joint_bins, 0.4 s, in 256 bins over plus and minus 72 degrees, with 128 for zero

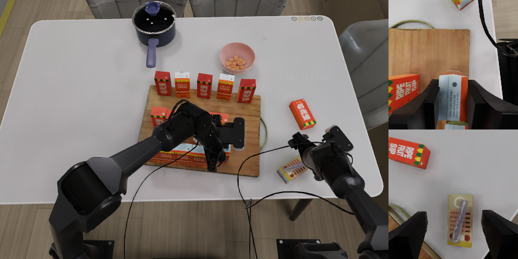R joints 1 76 -36 -20 35 75, 266 -329 89, 35 -19 -92, -82 -54 -20, 72. L joints -46 114 -93 -17 57 58, 276 -79 117, 1 -37 -93, -99 13 -6, 30. Camera -9 -1 863, 43 0 -90, -1 -100 0

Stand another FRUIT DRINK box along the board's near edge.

128 128 128 127 127 129 228 128 128 128 128 128 128 75
